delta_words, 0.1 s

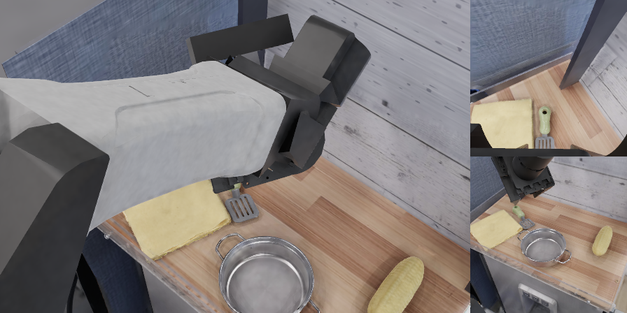R 13 531 407, -21 71 68, 95 -2 32, 50. Camera 613, 0 78 62, 100 0 0

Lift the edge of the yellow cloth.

R left 9 down 15 near 5 tipnear 2 ccw 1 tipleft 2 open 1
